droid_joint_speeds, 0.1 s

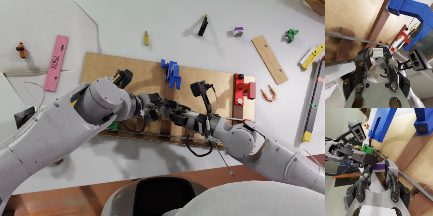R joints -70 -59 30 -98 -12 5 11, 342 77 81, 45 82 -37, 37 -54 -76, 32. L joints 50 -37 -25 -104 -47 30 -23, 345 89 92, 15 -68 -72, 45 -60 66, 39. Camera 155 195 868, 23 -14 -96, -3 -99 14

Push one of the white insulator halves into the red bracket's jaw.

[0.00, 0.00, 0.00, 0.00, 0.00, 0.00, 0.00, 1.00, 0.00, 0.11, -0.03, -0.09, -0.04, 0.00, -0.02, 0.68]
